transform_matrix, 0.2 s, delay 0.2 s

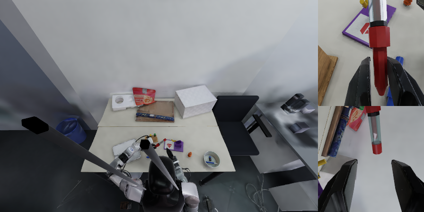R 268 -53 138, 91 40 6, -20 31 93, 36. L 302 48 107, 25 -80 -55, -92 -37 10, 14. Camera -77 16 1019, 66 0 -75, 1 -100 0
right matrix: -0.352 -0.198 0.915 0.268 0.864 0.308 0.399 -0.053 -0.361 0.930 0.063 0.138; gripper: 0.036
left matrix: 0.283 -0.925 0.254 0.302 -0.483 -0.366 -0.795 0.048 0.829 0.102 -0.550 0.107; gripper: 0.014

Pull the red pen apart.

right matrix: -0.349 -0.244 0.905 0.285 0.773 0.470 0.425 -0.020 -0.529 0.848 0.024 0.135
left matrix: 0.283 -0.925 0.255 0.302 -0.483 -0.367 -0.795 0.048 0.829 0.102 -0.550 0.107; gripper: 0.000
